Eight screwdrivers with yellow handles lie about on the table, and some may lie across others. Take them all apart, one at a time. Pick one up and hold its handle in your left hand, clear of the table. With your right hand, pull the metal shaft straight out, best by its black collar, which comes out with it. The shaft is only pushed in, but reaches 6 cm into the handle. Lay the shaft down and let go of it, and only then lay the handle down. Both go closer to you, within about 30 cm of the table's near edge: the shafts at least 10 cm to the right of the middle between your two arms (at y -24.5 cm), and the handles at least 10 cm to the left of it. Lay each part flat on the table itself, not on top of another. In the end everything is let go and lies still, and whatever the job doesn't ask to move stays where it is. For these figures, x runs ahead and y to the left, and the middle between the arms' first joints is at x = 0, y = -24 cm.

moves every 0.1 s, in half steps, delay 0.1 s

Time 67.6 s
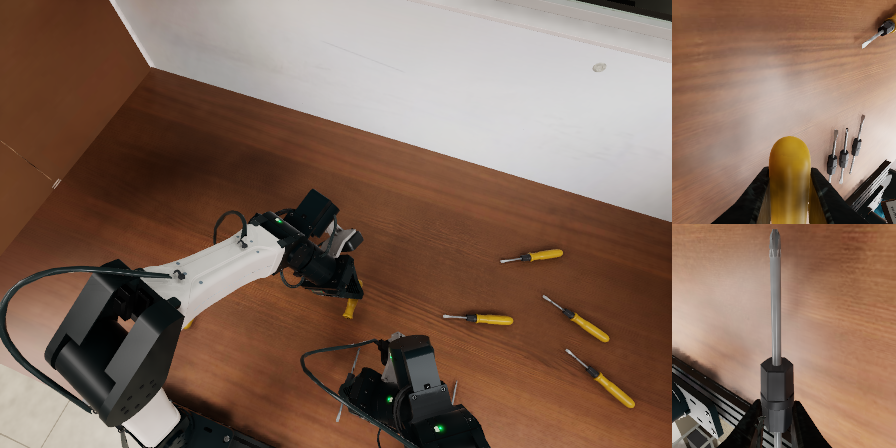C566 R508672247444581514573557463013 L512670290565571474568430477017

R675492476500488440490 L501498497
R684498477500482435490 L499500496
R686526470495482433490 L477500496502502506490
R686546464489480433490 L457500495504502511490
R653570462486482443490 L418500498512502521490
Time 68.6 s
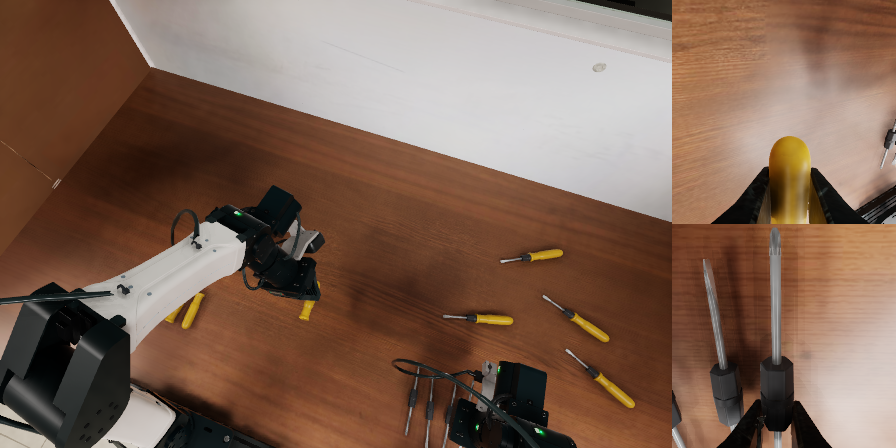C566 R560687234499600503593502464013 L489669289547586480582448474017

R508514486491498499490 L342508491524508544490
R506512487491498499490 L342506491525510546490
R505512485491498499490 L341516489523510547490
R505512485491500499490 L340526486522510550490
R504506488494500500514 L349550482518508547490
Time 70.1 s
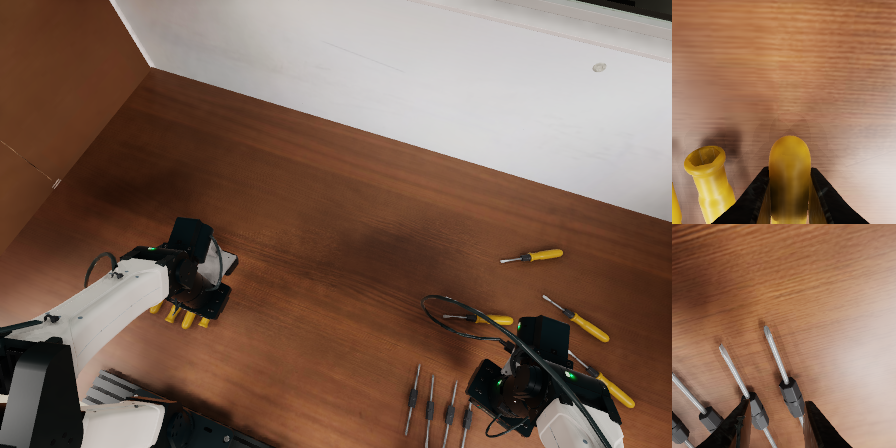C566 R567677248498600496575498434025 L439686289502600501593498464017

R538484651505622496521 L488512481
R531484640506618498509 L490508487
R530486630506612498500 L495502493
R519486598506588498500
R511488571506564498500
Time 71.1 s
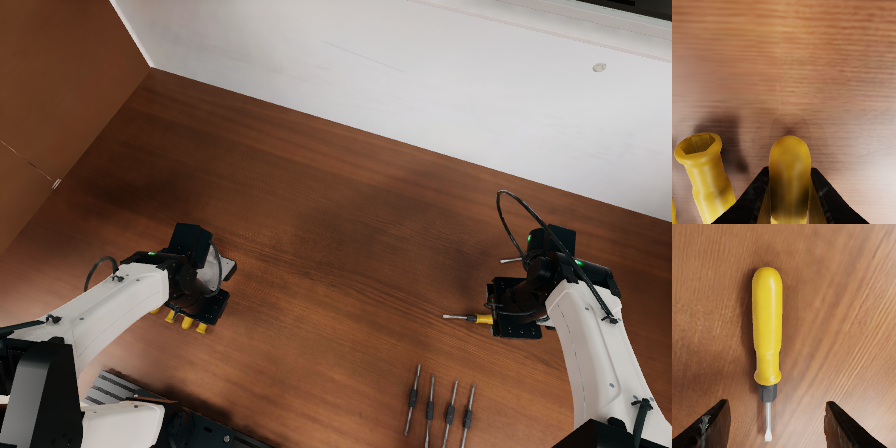C566 R578676279499600497495497400046 L437688286500600499593500464017

R493488520
R495492515
R498498505
hold
hold
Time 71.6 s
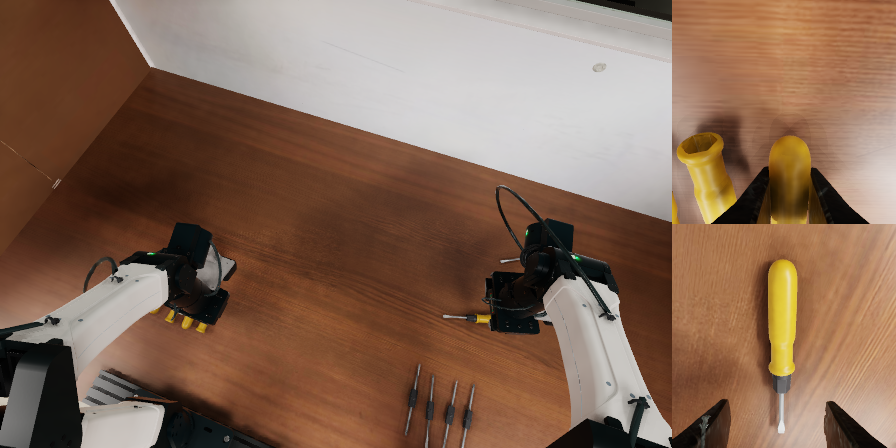C566 R577675282500600499493499400046 L437688286500600499593500464017

R492506501 L500496500500500500514
R483510500 L500492500500500500513
R464532501 L501454502500500500511
R452556497 L501418502
R459578484494502502500 L503398518506500500500
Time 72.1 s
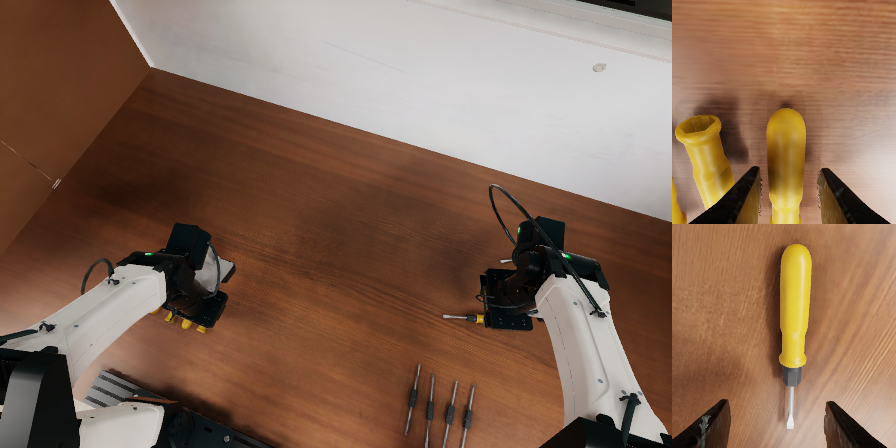C566 R574676284500600501494501400046 L437685284500600496593499464029

R475584475491504504500 L504398533512500497500
R490566474491504504500 L505434524508500499500
R495546476493502503500 L505466517
R496526480 L504484511
R495518483 L504488509
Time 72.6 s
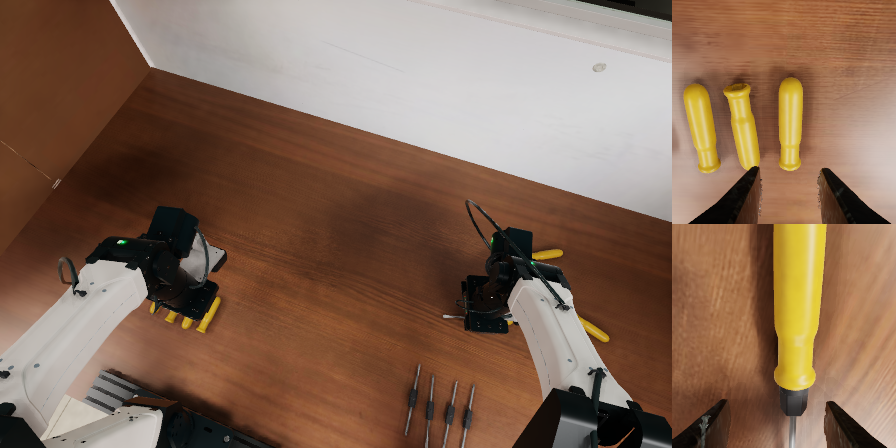C566 R570687284500600500493500400046 L437671286500600500593500464029

R495516481 L504488511
R496516480 L504488511
R496516480 L504490509
R496516480 L502496506
R497512486
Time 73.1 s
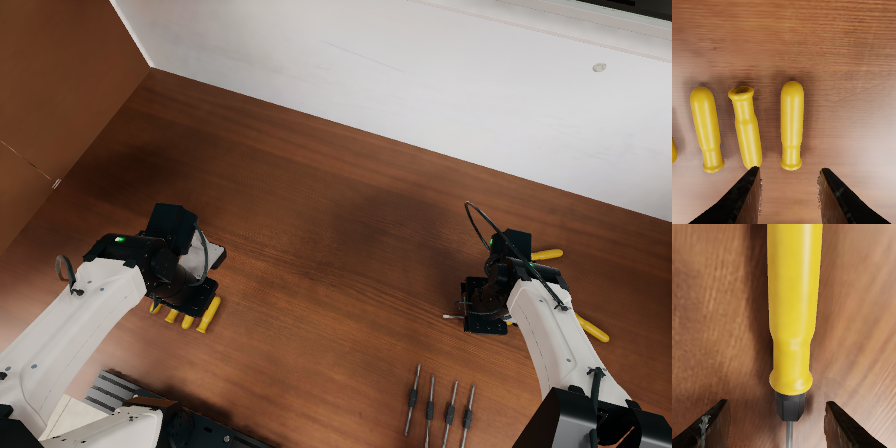C566 R570688283500600499493499400046 L437670287500600501593500464029

R500506494
hold
hold
hold
hold
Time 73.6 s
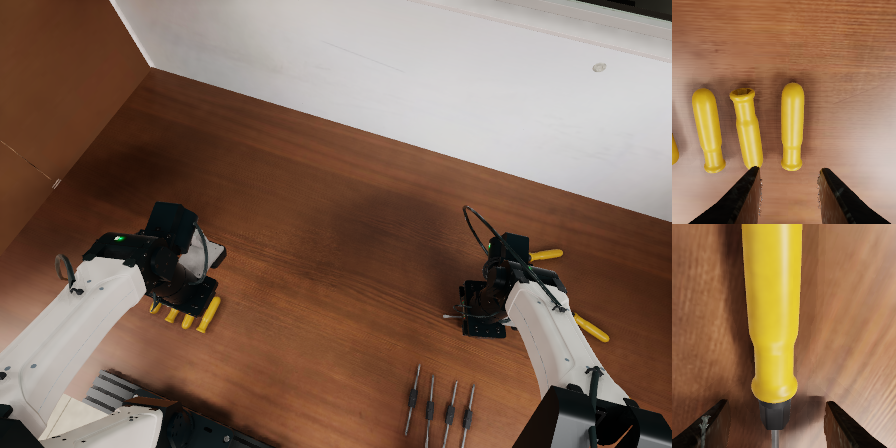C566 R570689281499600498493498400046 L437670287500600501593500464029

hold
hold
hold
R498500501501500502460
R498500501501500502460
R498498501500500500479
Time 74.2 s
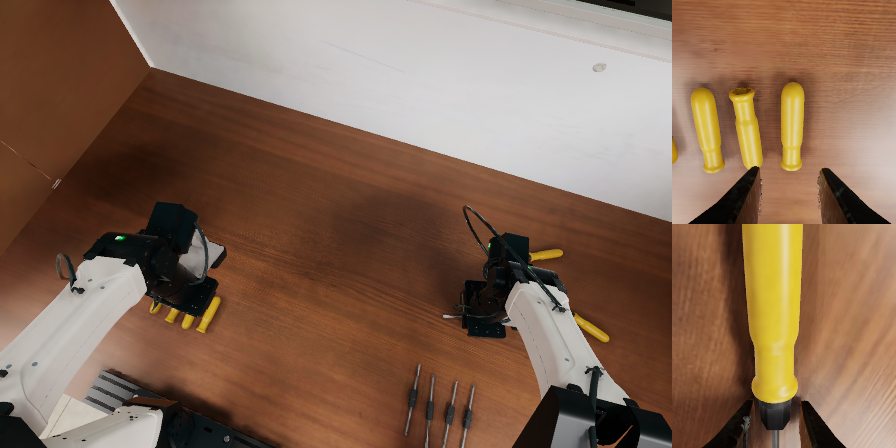C566 R569689282499600498493498400017 L437670287500600500593500464029

R498498501500498500488
R500498500500500500488
R500498500500500500488
R500490500 L506498500499500498500
R500480500 L514498499499500496500
R499444503503498501490 L549494498495500487527
R496410506503496503490 L580492496491500476527
R475388518516480509490 L614488496488498464513
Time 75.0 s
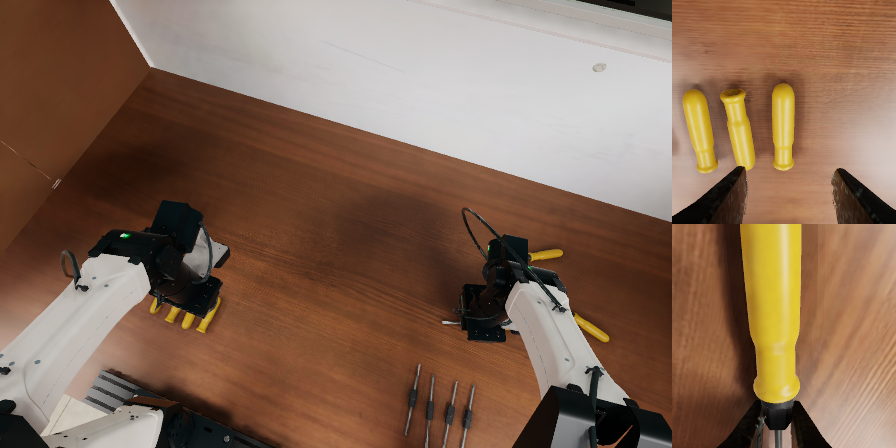C566 R568688278497600492493492401013 L440669287502600499593498463049

R454376531530464516490 L635486494485496456500
R416400522540440530490 L649482491482496453500
R384432516545422538490 L655482489481494452500
R359460495547410544490 L655480489478492450500
R349474482548404546490 L655478489478492450500
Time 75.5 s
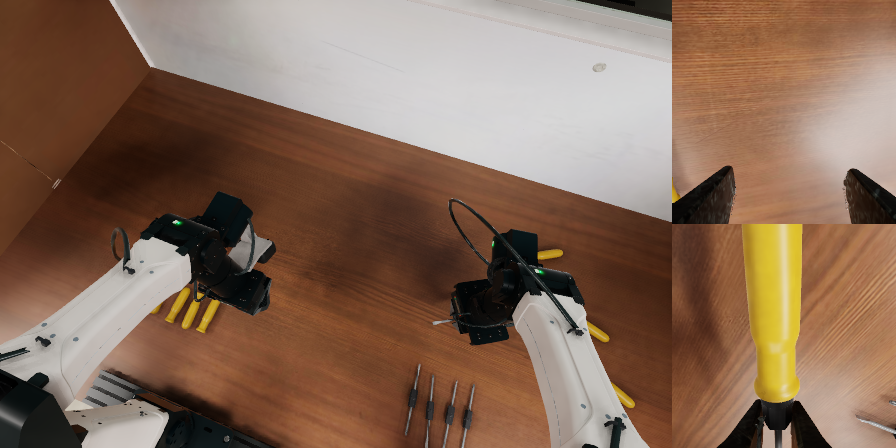C566 R556675279483598504521508403013 L466667287525596490589473463055

R348472480556404545490 L655476489478494449500
R347466483562406544490 L655474484476494449500
R348464480568412542490 L651472484475494452500
R352464479572416541490 L645472482473496453500
R377464477560432532490 L616476483476496460500
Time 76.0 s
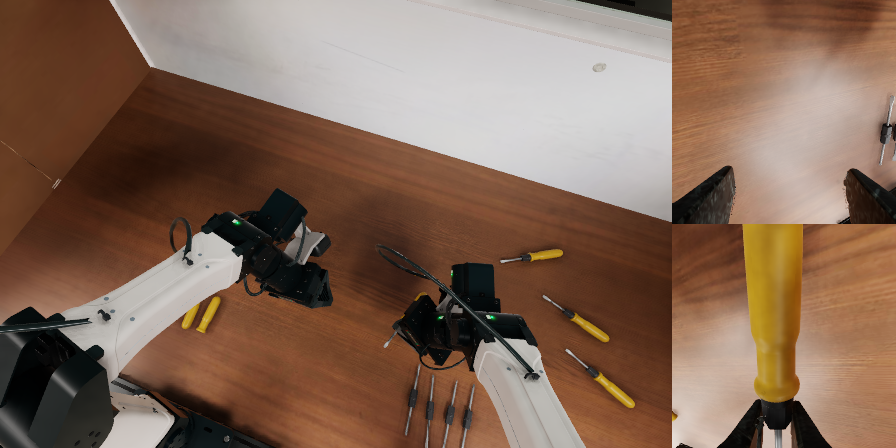C566 R528675275452586519562549439013 L497664287552583482577445467055

R403464478547446527490 L589480480478498470500
R439466487531466518490 L551484482482498481500
R463468493520480514490 L530486488489500487500
R478470500514488509490 L516490492492500490500
R484470502513492506490 L513492495497502493500
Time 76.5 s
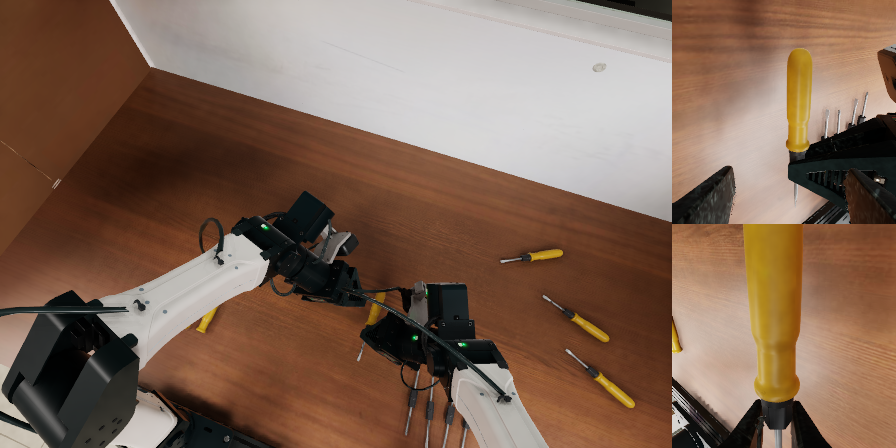C566 R515674272437574522567567468013 L509662285563574477569433475055

R486470501510494505490 L511494496497502493500
R487472501510494505490 L511494496498502494500
R490478502508496503490 L509496494
R494488500 L506496498
R496496500 L502498499
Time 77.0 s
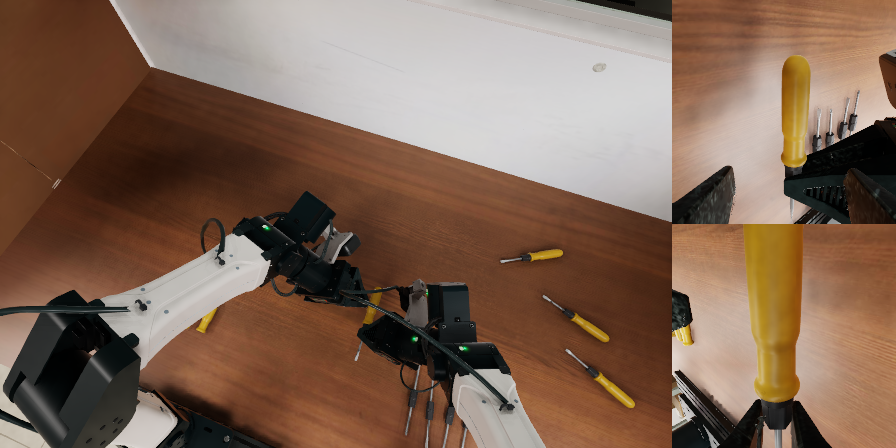C566 R513671272435572523567569473013 L511662285565572475568431476055

L503500501
L500500500
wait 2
L502502506
L507502512
L523514519
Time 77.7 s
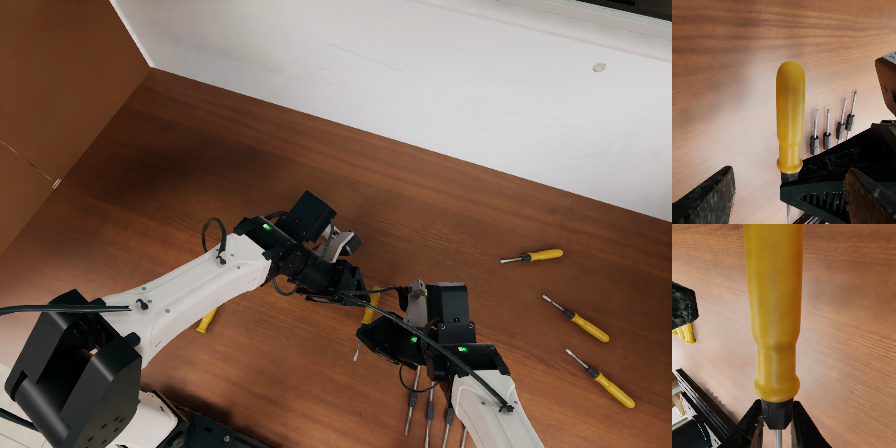C566 R513670272434572523567570473013 L512661285565571475567430476055

L535524523498500501500
L540536510
L540542497
L528534489
L517530489496498506500
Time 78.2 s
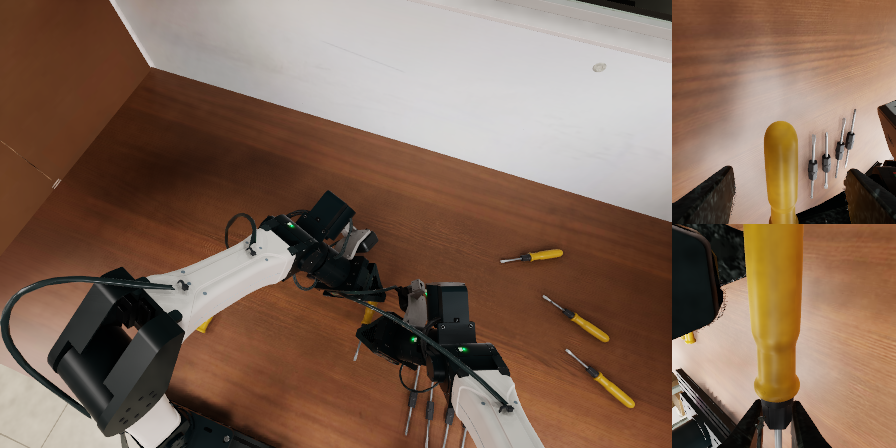C566 R513670272434572523567570473013 L520667288566570474565429474055

L502522495496496506500
L497516497498496505500
L494510500
L493512498
L493512498
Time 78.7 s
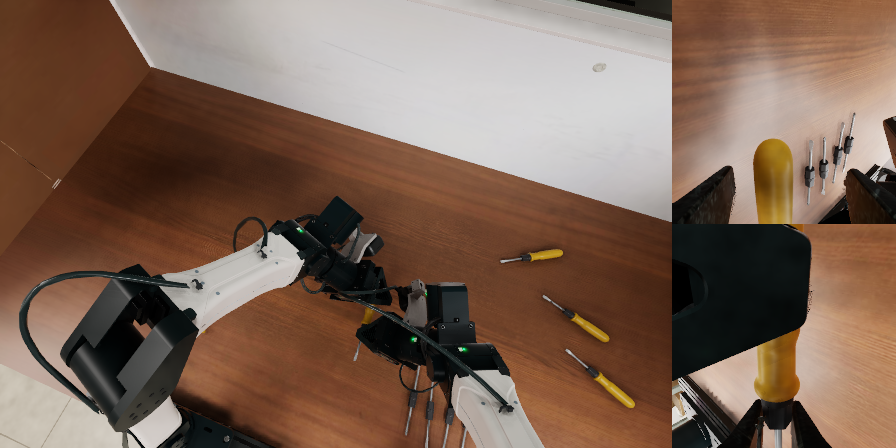C566 R513670272434572523567570473013 L522668287566570474566429476055

L493512498
L490512497
L492510497
L492510497
L495506498
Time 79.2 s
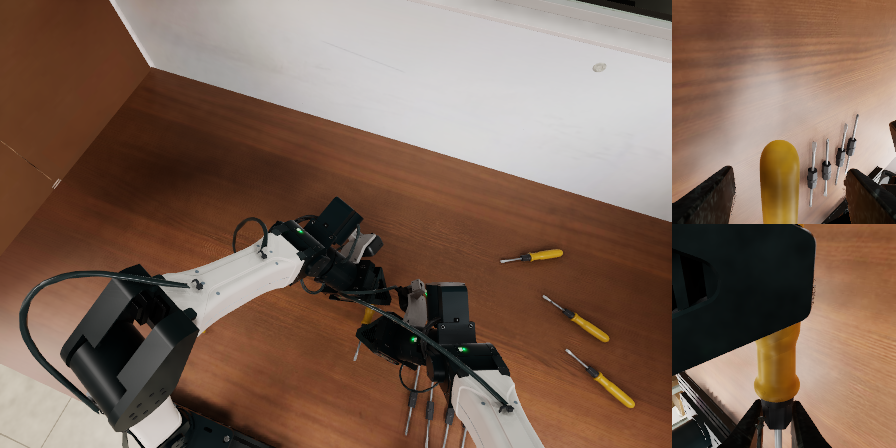C566 R513670272434572523567570473013 L522669287566571474567429476055

L497504497
hold
hold
hold
hold
L500498500500502500460
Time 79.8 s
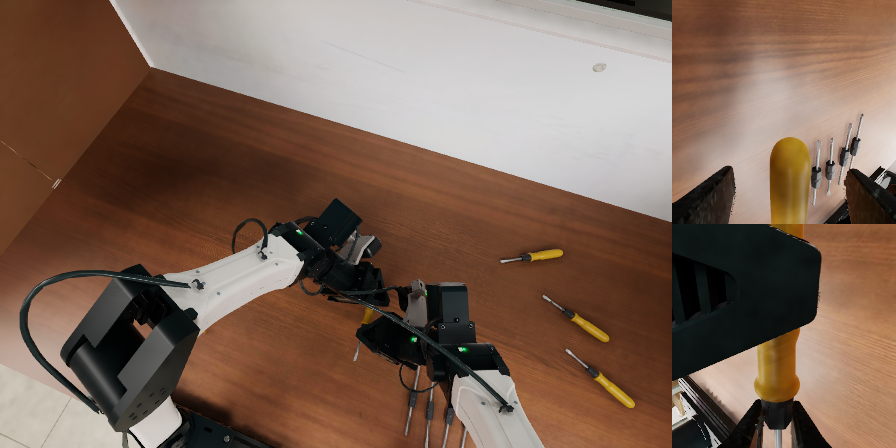C566 R513670272434572523567570473013 L521670287565571474568430477055

L500498500500502500460
L500498500500500500466
L500498500500500500483
L500498500500500500484
L500498500500500500484
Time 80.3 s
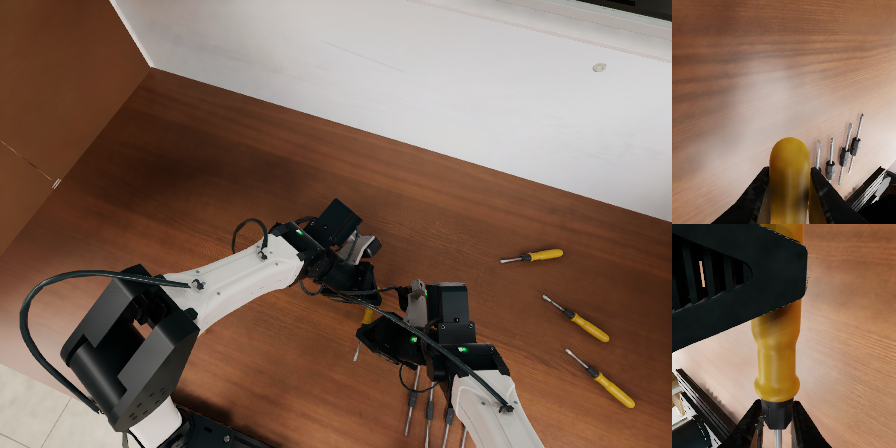C566 R513670272434572523567570473013 L521670287565571474568430477017

L500498500500500500484
R499500496
R496500491
R488500464
R478498440
R466498414 L500498506
R451498397498492505490 L497498519
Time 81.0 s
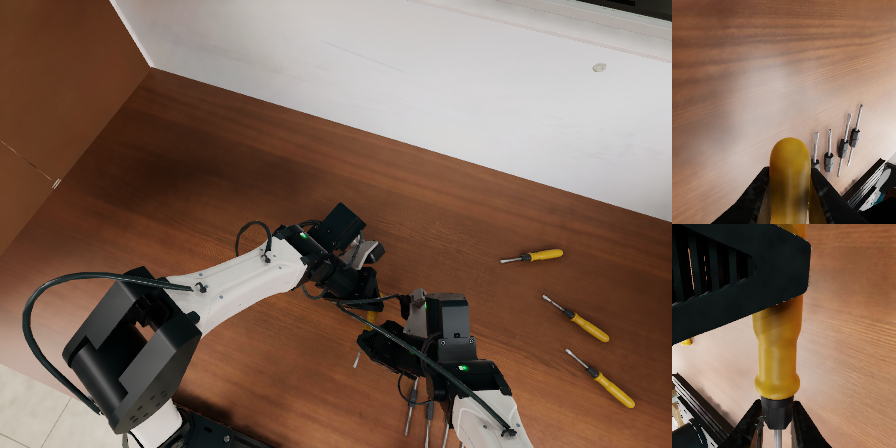C566 R513670269438573528567568472013 L522670283564570470566429476017

R446502396493488509490 L496500527507494502490
R466498430494496507490 L498498518
R493498466494502502490 L505496507
R511502479493502498490 L506494504
R558506473486502482490 L505494502
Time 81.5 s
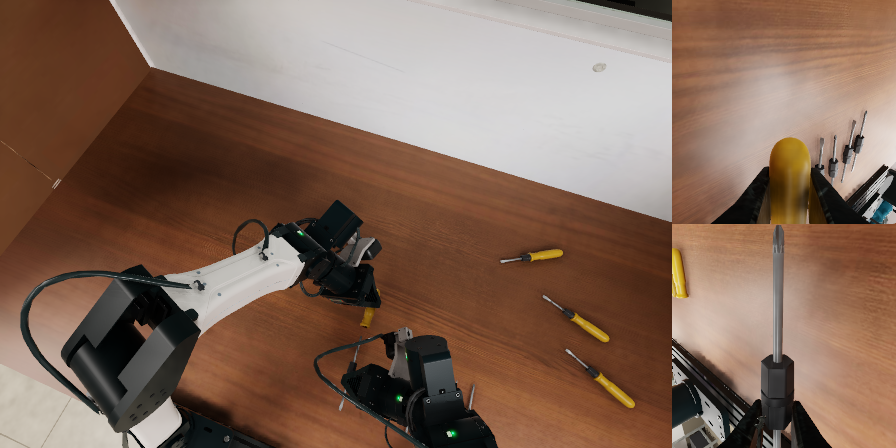C566 R506669252435572524568569475013 L521671286564572474568431476017

R599508463485500467490 L505494502
R643496470493498454490 L504496500
R667484482501490444490
R683490480502486435490 L499500498
R693502472498480430490
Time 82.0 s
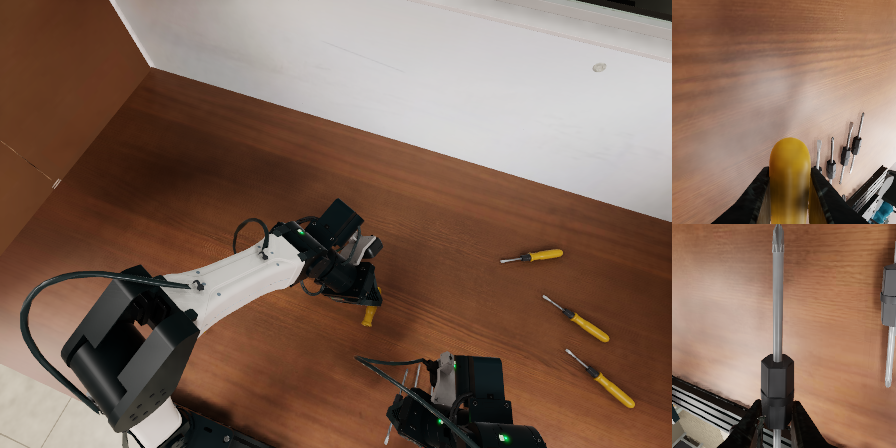C566 R529672239454588511578546458013 L521670286564572474568431476017

R694530463492480430490 L480500497500500504490
R693552454486480430490 L459500495504500511490
R654574455482480443490 L416502494509500522490
R615590448477482458490 L383498492516502530490
R563580452476486477490 L360496493523504536490
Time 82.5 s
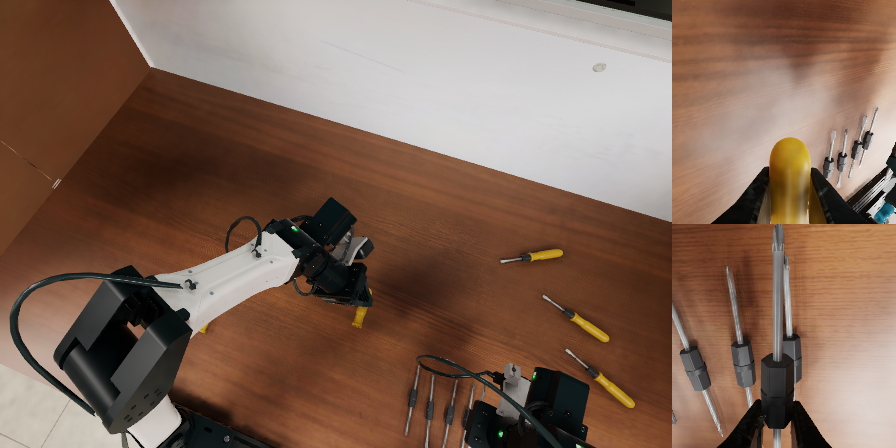C566 R563680234492599508591511460013 L514670286559576474573436478017

R533560463480490488490 L353502493528508538490
R514534475485492495490 L348508491528510543490
R508520482488496498490 L344512490526510545490
R507512484491498499490 L339512490525510546490
R505512485492500501490 L339512490525510548490
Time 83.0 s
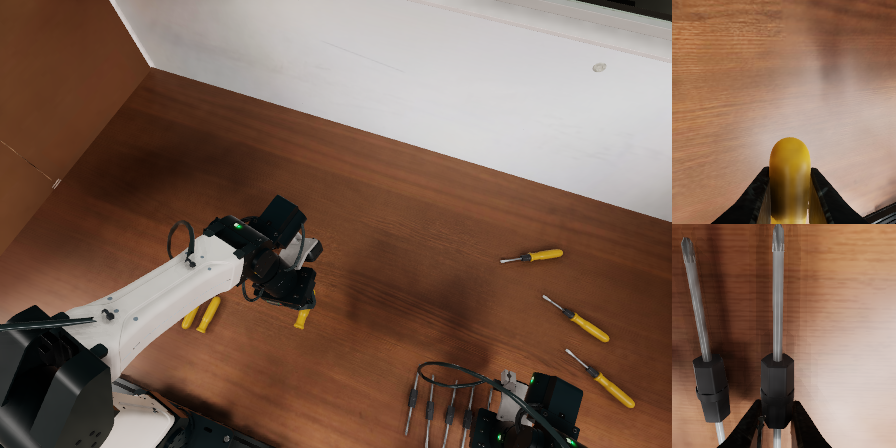C566 R569688231500600502594501465013 L486669285539591484586458472017

R503512486492500501490 L339522488523512549490
R504510488492500501490 L338530486522512550490
R503504490494500502514 L347556483517512549490
R502498495498500501513 L359574480514512546490
R501466497498500501510 L396586481508512538490
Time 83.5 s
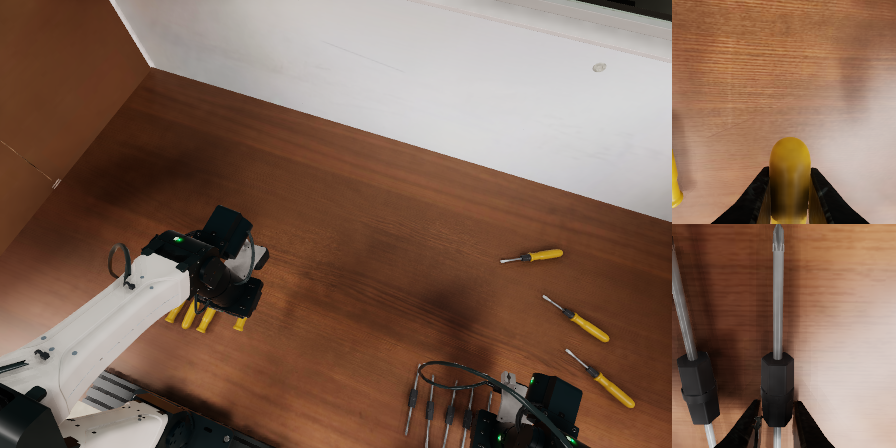C566 R569689229499600500594500465020 L458673285514599497594485469017

R502436499 L425586480505510528490
R518412536506506493500 L455568479499510520490
R538404575516514487500 L467554470493508516490
R553430614518534485500 L476534473494506511490
R560458642515550483500 L480522476493504509490
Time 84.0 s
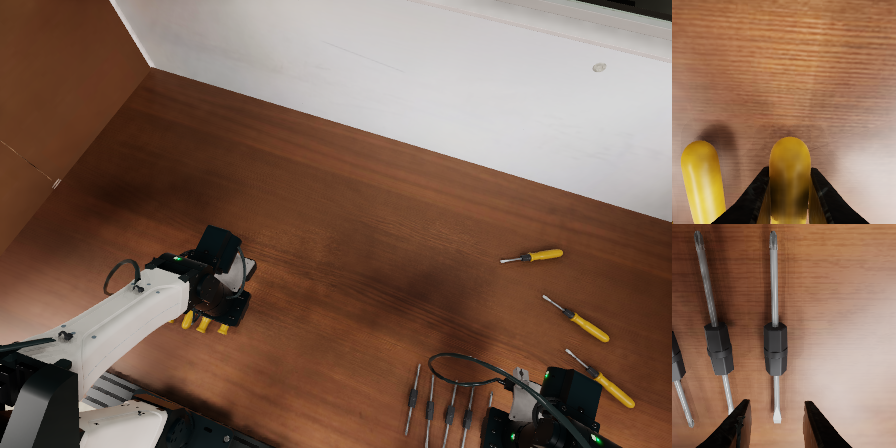C566 R571678232499600498592500462025 L449686285504600502594497466017

R565482666513564484500 L480516478493504509490
R572486678515574483500 L483514479495504509490
R574484684519578482514 L483512479495504509490
R575482685523582482514 L483512479495504509490
R575482685526582483506 L485510484496504506490
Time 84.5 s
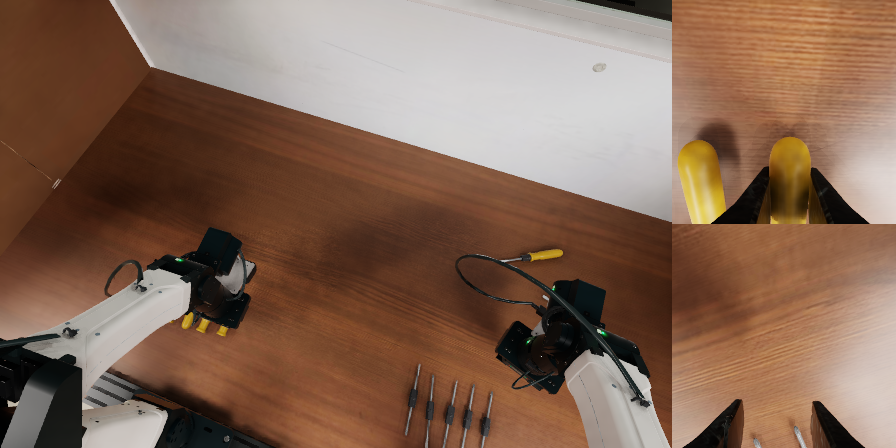C566 R585676265509600503572495431035 L448687284502600501594498465017

R574484684526582483500 L491506488
R571486676525580486500 L495504493
R568486673525578488500 L498502494
R554488642523566489500
R542488612523554489500
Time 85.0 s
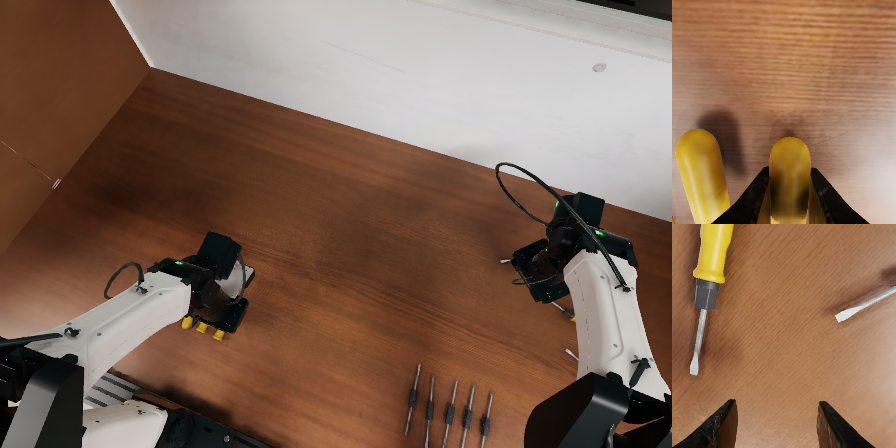C566 R600676302521597509534501406038 L446688283500600499593500463017

R521488565517536493500
R510488537511522496500
R503488518505512496500
R500490515505508496500
R498496512503506497500
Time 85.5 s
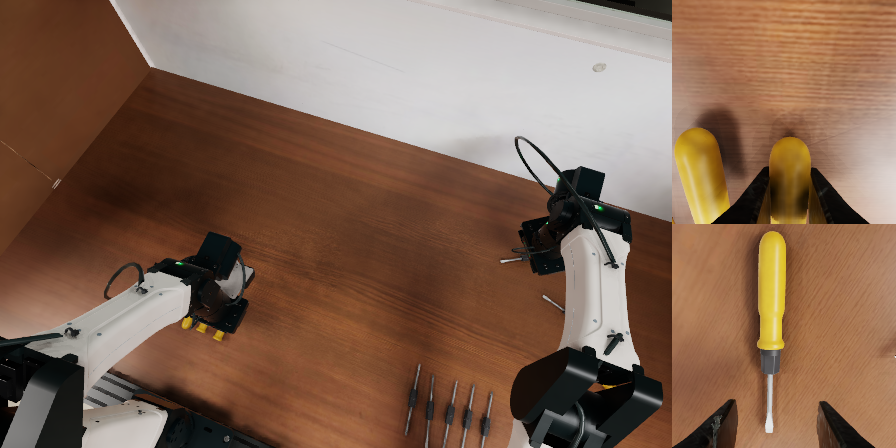C566 R605675311525596511517507402038 L446688283500600499593500463017

R495498510
R496498512
R495498510
R496498506
hold
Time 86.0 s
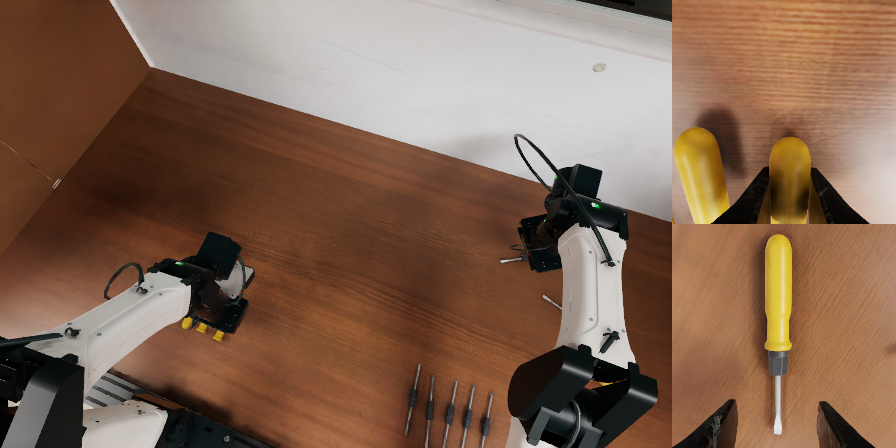C566 R605675313526596512515508401038 L446688283500600499593500463017

hold
hold
hold
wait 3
R500504500501498502500 L501494502500498500514
R500510500503498503500 L501490502500498500513
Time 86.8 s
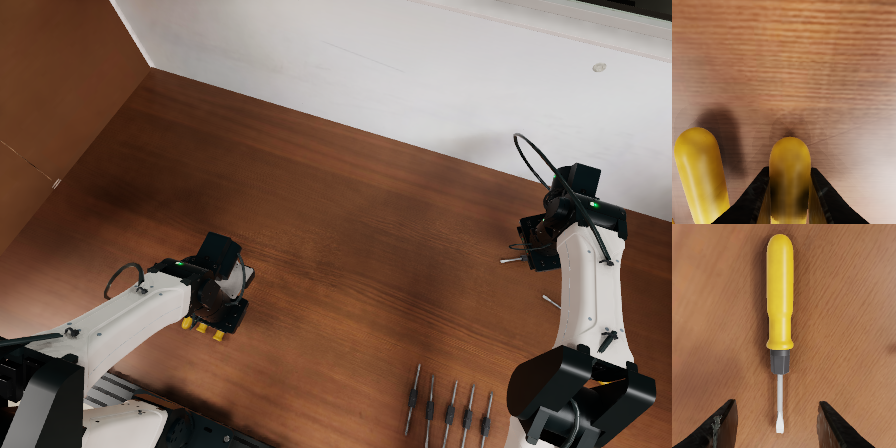C566 R604675313527596512514508401038 L446688283500600499593500463018

R499532503506498509500 L501452504502500499511
R497558497506496515500 L501414508
R495568493501496514500 L508394527511500496500
R499570492501496513500 L511396539516498496500
R504554494499498509500 L509434529509498496500
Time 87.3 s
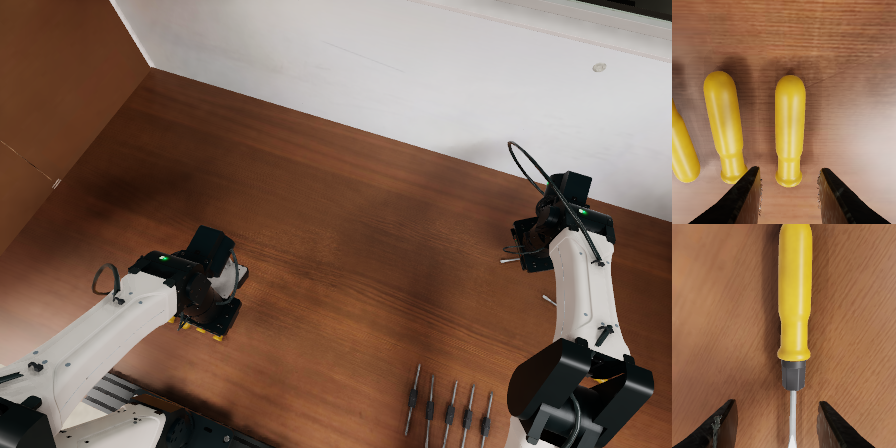C566 R604682316525595517515514402038 L445676280499600496593500463029

R500552485495498510500 L508466525507498497500
R498540484495498509500 L507484519
R499526486497498508500 L506488515
R499520486497498508500 L506488515
R499520487497496508500 L506488515
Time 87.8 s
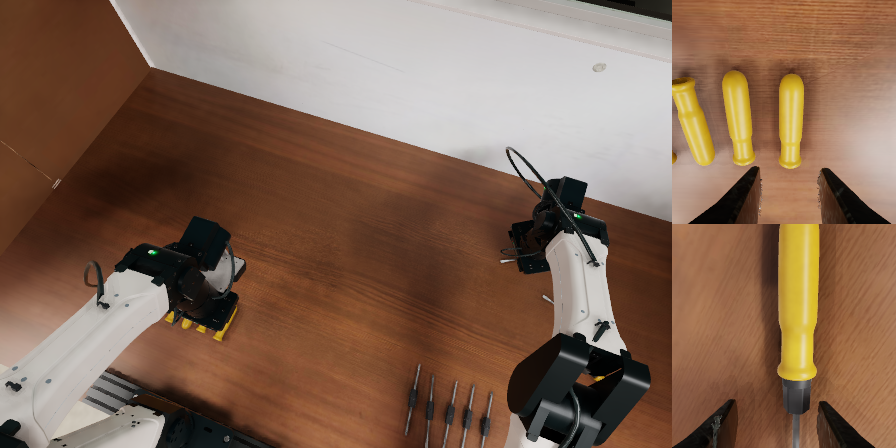C566 R605686316524596517514514402038 L446672281499600499593500463029

R499520487497496508500 L505490513
R499520487497498508500 L503494507
R499518487498498505500 L501498504
R498514490
R496506495
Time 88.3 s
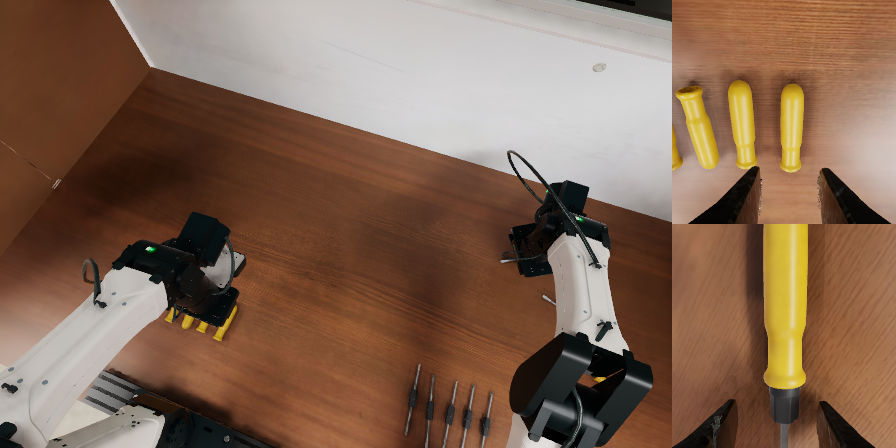C566 R605688315521596516514513402038 L446670283500600501593500464029

hold
hold
hold
hold
hold
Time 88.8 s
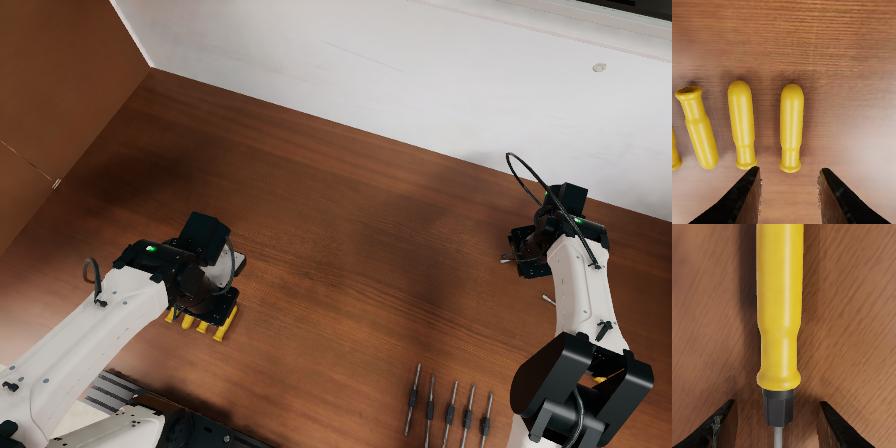C566 R605689314521596516515513402038 L446670283500600500593500464029

hold
R500498500500500500462
R500498500500500500461
R500494504500500500487
R500494504500500500488
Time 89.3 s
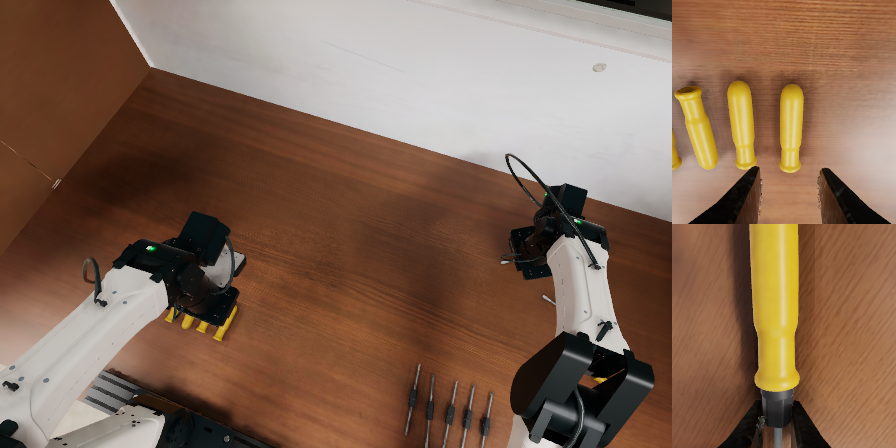C566 R605689314521597516515513402013 L446670283500600500593500464029

R501494504502500499488
R502494506
R499486503 L506500500
R498478501 L513498499499500496500
R490444495 L544494498495500487527
R481410490503498501490 L574492497492502480527
R451390479509486507490 L607488494490502469513
R424372476519474510490 L626486492486500465500
R379392455525456520490 L634484490485498461500
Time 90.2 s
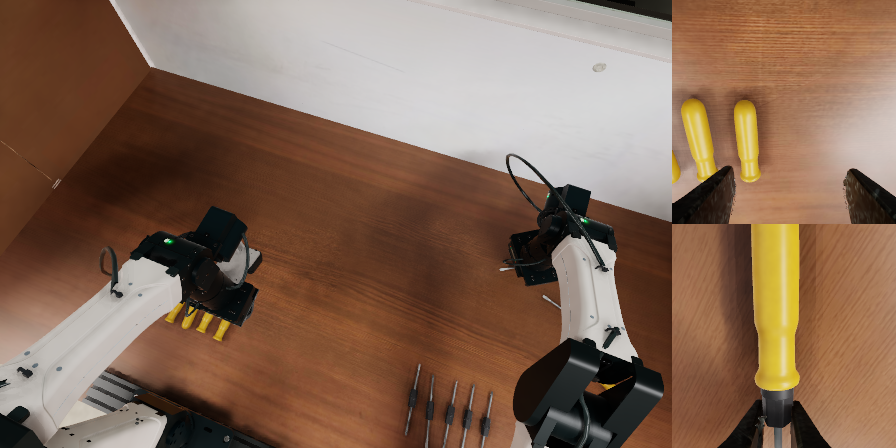C566 R600684307515598511517509402013 L457669284510599496592490463055

R344426443528440528490 L638484491483496457500
R321464426526432533490 L640482490483496457500
R313480419527426537490 L641480488481496456500
R311480419535426536490 L640480486479496457500
R314474420541426533490 L640480484479496457500
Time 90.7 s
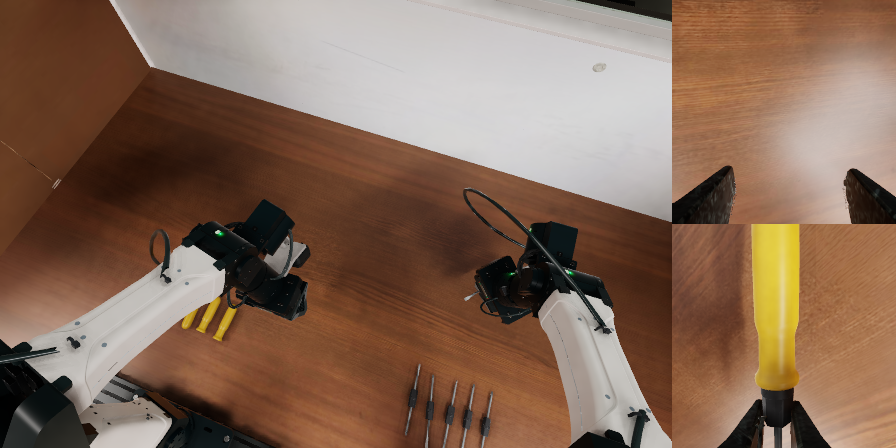C566 R570675292490596528546529416013 L484666284535593488586463465055

R311470419547428531490 L639478482478498459500
R310474416549430532490 L638476478478500459500
R326476418546438529490 L628478480478500461500
R339480419543444528490 L614480479478500466500
R385482442532460522490 L582484479480500476500
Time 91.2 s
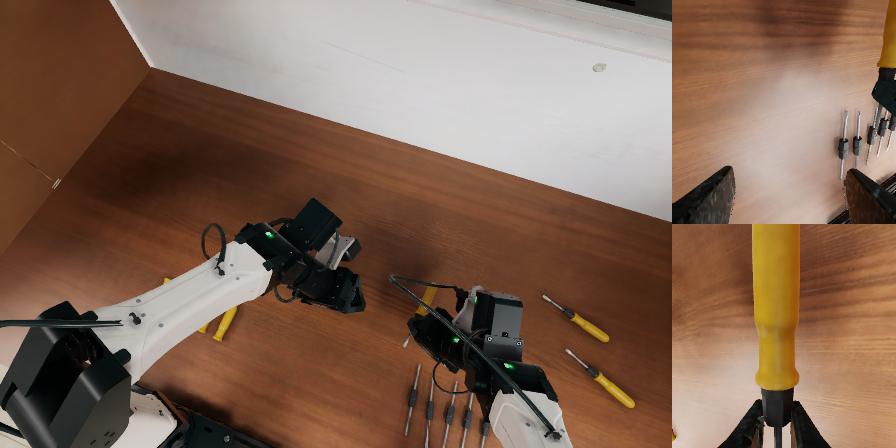C566 R535673276458579544566560455013 L511663284558579481573439470055

R423484457521474515490 L554488479483500483500
R462486479512486508490 L530490484490500491500
R478488487507492506490 L518494486495502493500
R485490495506496504490 L515496490498504494500
R488490496505496502490 L513498489499504496500
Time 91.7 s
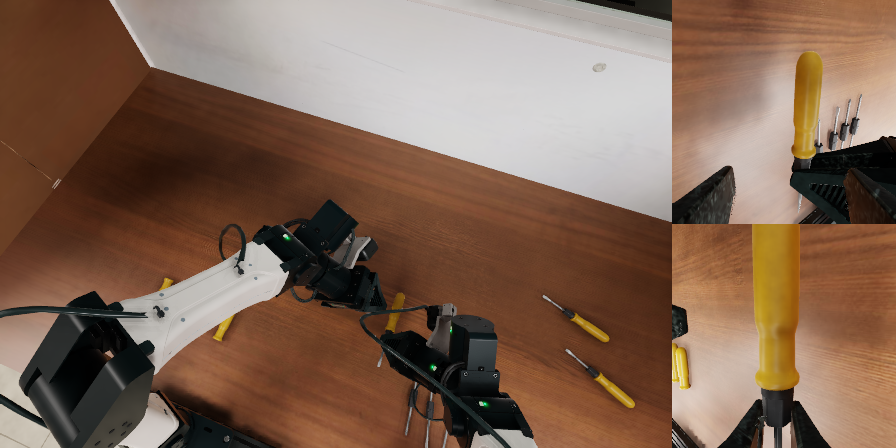C566 R523671270446571545567569471013 L518662283565573477569431476055

R490490495505496502490 L511498489
R490490495505496502490 L511498489
R491492495 L510498492
R495496498 L505500496
hold
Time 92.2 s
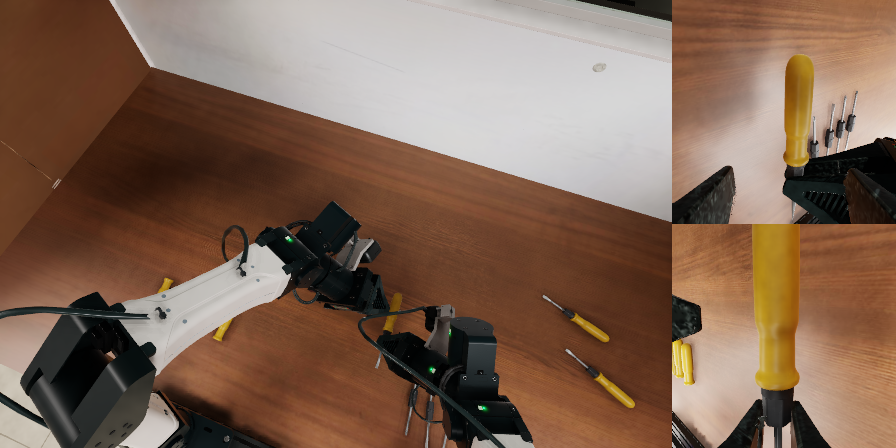C566 R522670269445570546566570473013 L520661281565572475567430476055

hold
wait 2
L507500506
L511500511
L527510519
L539520523500502500500
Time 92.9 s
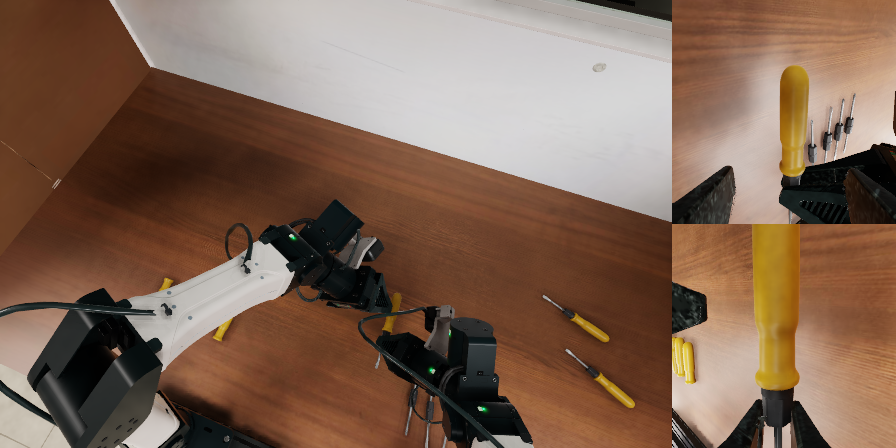C566 R522670269445570546566570474013 L521662283566571475567430475055

L545534510
L543542494
L530534488
L518528491
L504518499498496505500
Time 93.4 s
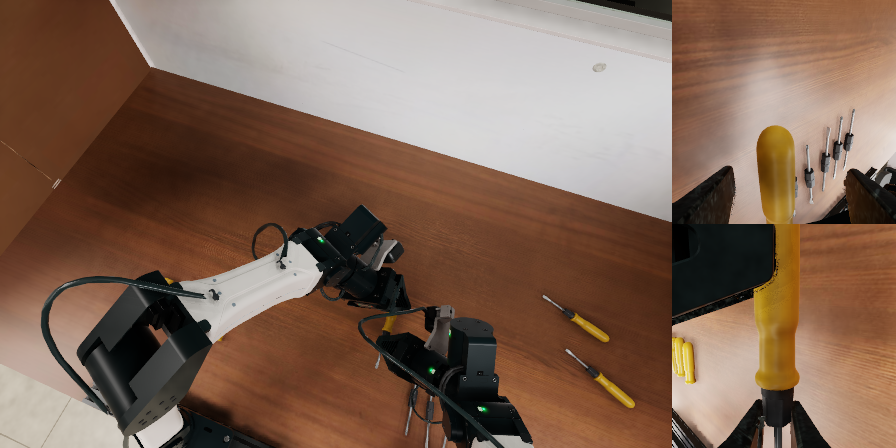C566 R522670269445570546566570474013 L531668283566570473565429473055

L496512501500496504500
L495510504
L495508504
L494508502
L494508502
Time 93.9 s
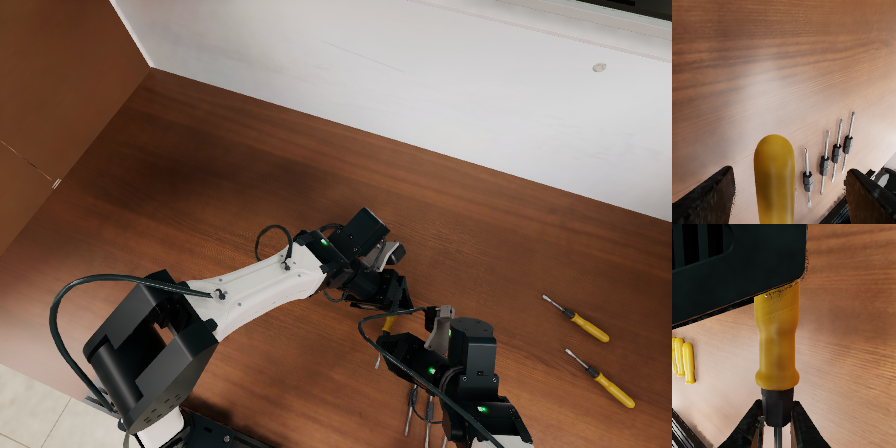C566 R522670269445570546566570474013 L531668283566570473565429475055

L494508502
L494508502
L496506500
L496506500
L495504498
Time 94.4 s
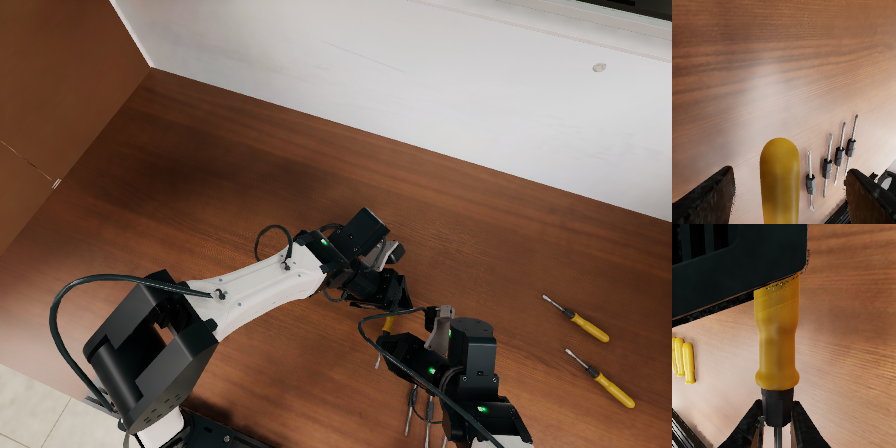C566 R522670269445570546566570474013 L531669284566571475566430475055

L497504497
L497504497
L497504497
L497504497
hold
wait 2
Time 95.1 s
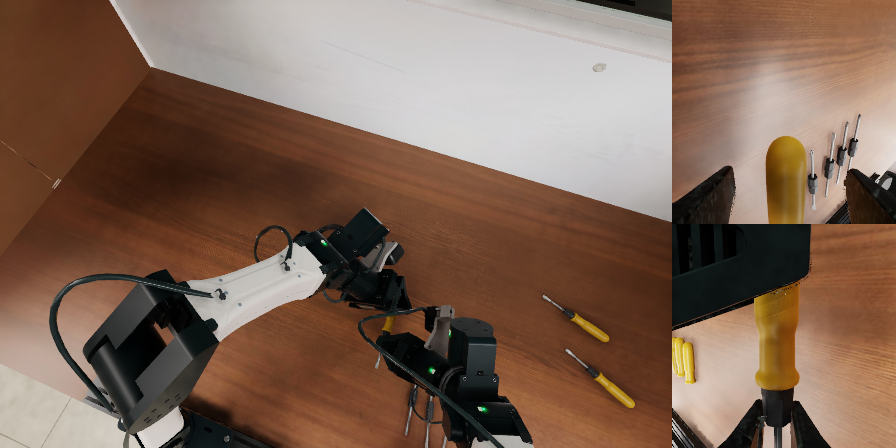C566 R522670269445570546566570474013 L531669283565571474567430475055

hold
L500500500500500500460
L500500500500500500460
L500500500500500500466
L500500500500500500483
L500498500500500500484
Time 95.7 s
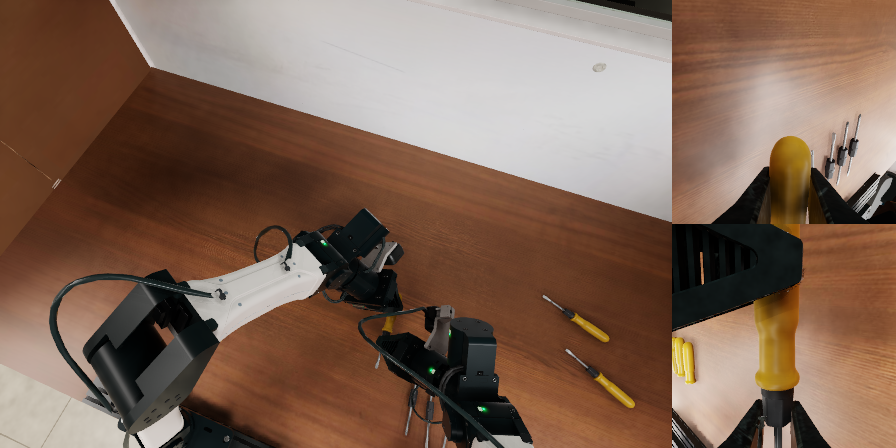C566 R522670269445569546566570474013 L531670283565571474567430475017

L500498500500500500484
L500498500500500500484
R498500494
R496498489
R486500465
R475500441
R463500416 L498500505
R460498410
